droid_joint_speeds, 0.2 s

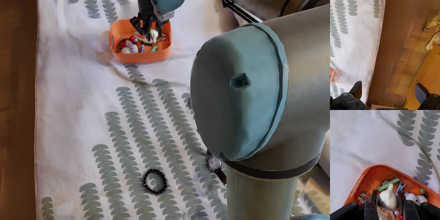R joints 85 -60 84 -114 -90 -14, 680 -186 115, 0 0 -100, -17 99 0, 35. L joints 72 -126 111 -103 -82 -14, 375 321 430, 48 1 -88, 1 100 2, 88. Camera 144 3 760, 39 -17 -91, -39 -92 0

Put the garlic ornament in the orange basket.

[0.01, 0.00, -0.01, 0.02, 0.00, 0.01, 1.00, 0.00, 0.00, 0.00, 0.00, 0.00, 0.00, 0.00]
